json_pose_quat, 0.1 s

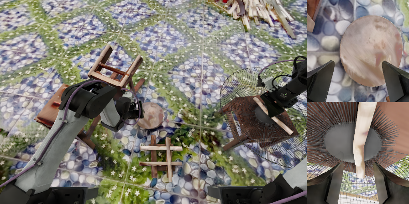R 332 -561 288, -2 0 -100, 50 -86 -1, 53. L 422 100 99, 69 -31 -65, -15 -94 29, 86. Camera 67 1 875, 47 0 -88, 0 -100 0
{"right": {"position": [0.332, -0.561, 0.288], "rotation": [0.001, -0.965, -0.261, 0.013], "gripper": 0.053}, "left": {"position": [0.422, 0.100, 0.099], "rotation": [0.166, 0.908, -0.015, 0.385], "gripper": 0.086}}

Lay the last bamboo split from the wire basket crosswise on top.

{"right": {"position": [0.332, -0.561, 0.275], "rotation": [-0.001, -0.964, -0.265, 0.007]}, "left": {"gripper": 0.087}}
